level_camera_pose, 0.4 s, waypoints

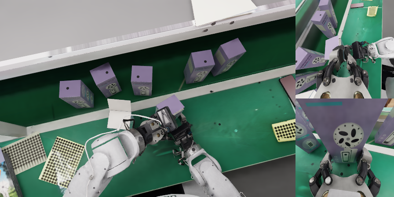R 92 863 135, -51 16 84, 85 0 52, 80. L 81 704 102, 75 48 45, 46 11 -88, 0. Camera 921, 0 97 25, 100 0 0
R523716284449516584585500552080 L520676275575548545546511412000

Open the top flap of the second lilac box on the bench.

R523716283448517584585500553060 L517668281575547547547512413000
